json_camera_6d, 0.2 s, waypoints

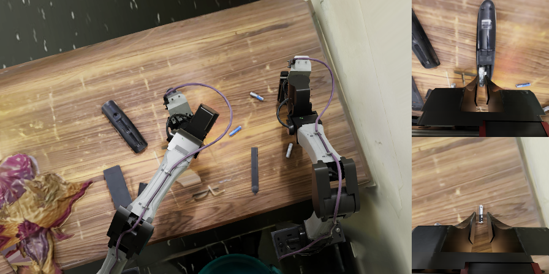R 255 -162 1453, 1 -67 75, 100 1 0, 28. L -58 -12 1404, -19 -31 93, 91 -41 5, 13. Camera 1438, 0 -13 -99
{"right": {"position": [0.255, -0.162, 1.453], "rotation": [0.006, -0.747, -0.665, 1.000, 0.009, -0.001], "gripper": 0.028}, "left": {"position": [-0.058, -0.012, 1.404], "rotation": [-0.368, -0.855, -0.365, 0.910, -0.412, 0.050], "gripper": 0.013}}

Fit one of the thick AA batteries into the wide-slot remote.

{"right": {"position": [0.255, -0.162, 1.453], "rotation": [0.006, -0.748, -0.664, 1.000, 0.009, -0.001], "gripper": 0.027}, "left": {"position": [-0.057, -0.011, 1.410], "rotation": [-0.363, -0.860, -0.358, 0.910, -0.410, 0.063], "gripper": 0.000}}
